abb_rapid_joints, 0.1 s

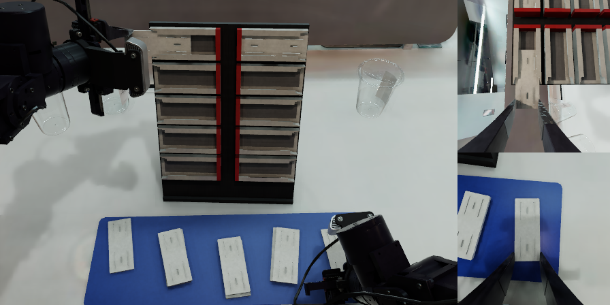R joints 25 91 41 -11 11 17, 322 -183 16, 49 4 -87, 9 -100 0, 38. L joints -7 112 100 -6 26 89, 577 163 290, 79 -53 -30, -34 2 -94, 38. Camera 8 10 708, 64 0 -77, -1 -100 -1
T_ROB_R: MoveAbsJ [25.3,91.5,41.4,-10.9,11.3,17.3], vmax, fine, tool0;
T_ROB_R: g_MoveTo 37.8;
T_ROB_L: MoveAbsJ [-7.4,111.8,99.6,-6.4,25.6,89.3], vmax, fine, tool0;
T_ROB_L: g_MoveTo 38.1;

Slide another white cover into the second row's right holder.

T_ROB_R: MoveAbsJ [25.9,89.9,41.2,-11.3,12.5,15.8], vmax, fine, tool0;
T_ROB_R: g_MoveTo 26.8;
T_ROB_L: MoveAbsJ [-9.0,112.1,100.0,-6.2,23.8,88.5], vmax, fine, tool0;
T_ROB_L: g_MoveTo 26.9;
